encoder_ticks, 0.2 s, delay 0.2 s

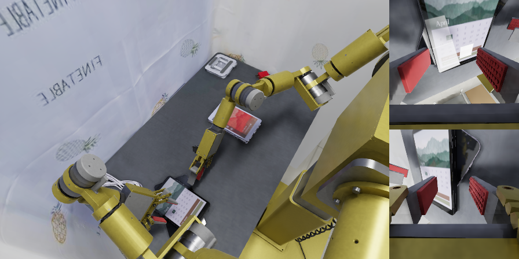R joints -63 111 -155 75 33 -65 -111, 374 182 55, -3 67 -74, -2 -74 -67, 46. L joints -124 -88 98 -83 -44 133 -25, 375 331 73, -42 -38 -82, 0 -91 42, 63. Camera 187 444 876, 32 -44 -84, -82 -58 0
1329,3308,289,2901,2422,1304,781,46,633,1048,3165,1108,1544,3567,1763,63

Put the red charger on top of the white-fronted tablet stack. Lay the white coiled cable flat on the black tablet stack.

1331,3306,291,2907,2424,1301,782,50,638,1060,3173,1093,1522,3561,1747,64
